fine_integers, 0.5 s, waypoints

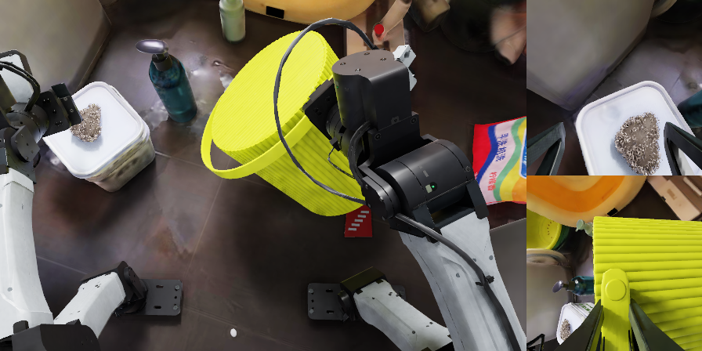R 275 -123 358, 76 18 -62, -35 -69 -63, 21. L 311 355 250, 68 27 -68, 37 -93 0, 85. Camera -13 -40 835, 33 1 -94, 2 -100 0
27548,-12343,35831,-23152,8441,-9887,2089,31068,35484,25019,-27014,-5253,-11766,8513

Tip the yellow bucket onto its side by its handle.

28712,-8658,35765,-24478,5559,-9125,0,31025,35485,24996,-27036,-5272,-11721,8552
